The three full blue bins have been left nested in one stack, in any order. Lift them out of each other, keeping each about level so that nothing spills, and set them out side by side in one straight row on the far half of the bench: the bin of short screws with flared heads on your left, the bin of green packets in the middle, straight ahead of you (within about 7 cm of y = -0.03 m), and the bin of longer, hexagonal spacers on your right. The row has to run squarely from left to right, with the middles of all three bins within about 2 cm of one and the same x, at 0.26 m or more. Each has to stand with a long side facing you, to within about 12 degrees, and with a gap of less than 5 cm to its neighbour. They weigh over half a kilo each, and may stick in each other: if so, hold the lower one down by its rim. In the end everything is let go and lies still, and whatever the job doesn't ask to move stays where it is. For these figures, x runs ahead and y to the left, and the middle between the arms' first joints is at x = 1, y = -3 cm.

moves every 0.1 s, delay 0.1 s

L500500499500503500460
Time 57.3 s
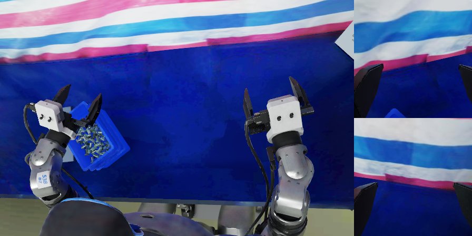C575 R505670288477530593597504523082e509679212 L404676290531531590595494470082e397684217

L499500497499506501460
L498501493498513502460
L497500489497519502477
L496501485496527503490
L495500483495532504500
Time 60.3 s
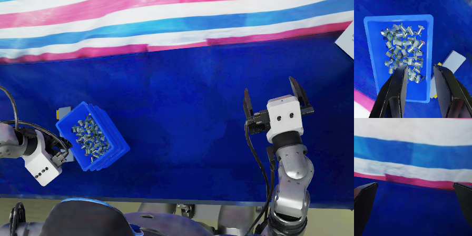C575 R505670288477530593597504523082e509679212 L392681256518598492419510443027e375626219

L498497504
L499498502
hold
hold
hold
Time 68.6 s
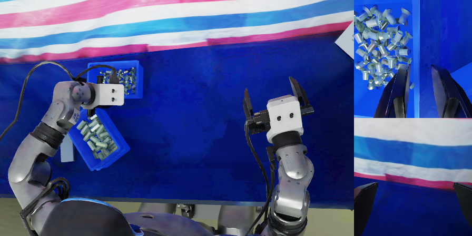C575 R505670288477530593597504523082e509679212 L405710291514599509496510401022e384655243

L494453480499515494500
L494459471498523491500
L489473461497532488500
L487485454496538486500
L484493451496541485500
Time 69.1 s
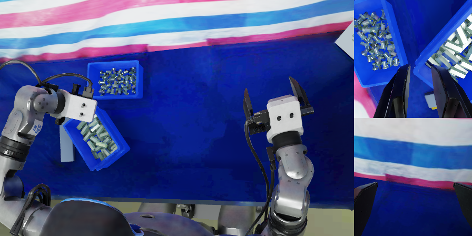C575 R505670288477530593597504523082e509679212 L398694280522597501468508405022e376645235

L482494452496541486500
L482495458496536488500
L482496463496531490500
L487498473497521493500
L491500480497513495500
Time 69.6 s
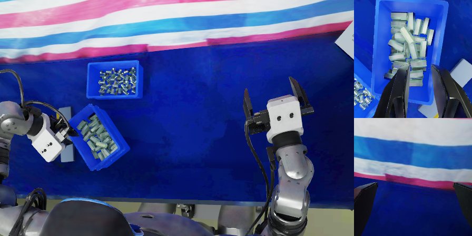C575 R505670288477530593597504523082e509679212 L390692262532592478424510435022e375643231

L494501487497505497500
L497502492497500498500
L498502494497498499500
L499501497
hold
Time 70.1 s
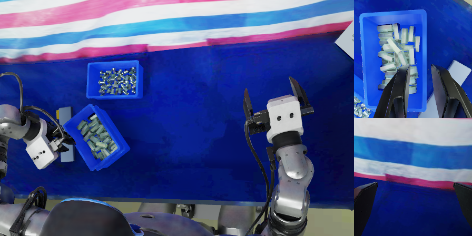C575 R505670288477530593597504523082e509679212 L388692258531591472418510443022e375642232

hold
hold
hold
hold
hold
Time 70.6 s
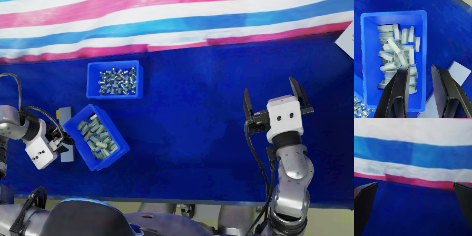C575 R505670288477530593597504523082e509679212 L388692258532590472420511442022e375642232

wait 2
L499507500
L499515500
L499524500
L498528500
L498525501
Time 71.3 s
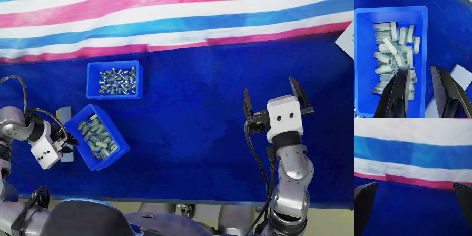C575 R505670288477530593597504523082e509679212 L388698257534590472421511440022e376645233

L497521501
L497515501
L498511500
L498504499501501501478e501497504
L499500499500501501478e500494503
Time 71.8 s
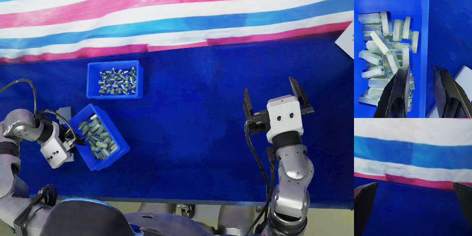C575 R505670288477530593597504523082e509679212 L388705258534590473421512440016e377650235

L499500498499502501491
L501499500
L503497503
L505494507
L505488508
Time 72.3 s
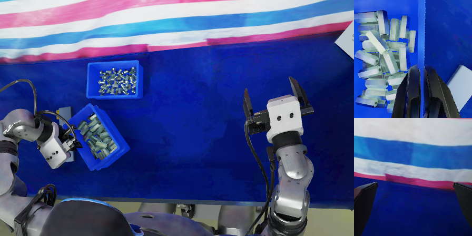C575 R505670288477530593597504523082e509679212 L387705258532590471420509440003e377648236

L506483508
L505478507503500498498
L505474508504500497498
L506478507503501497498
L506482507503501497498
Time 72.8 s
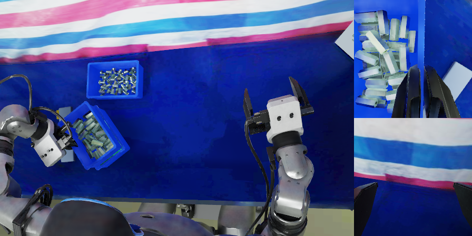C575 R505670288477530593597504523082e509679212 L387699258530590470420506440003e377645235

L505488506503501497498
L504492505503500498498e500492501
L504494506504500498498e501493502
L504495506504500498498
L503498502502502498498
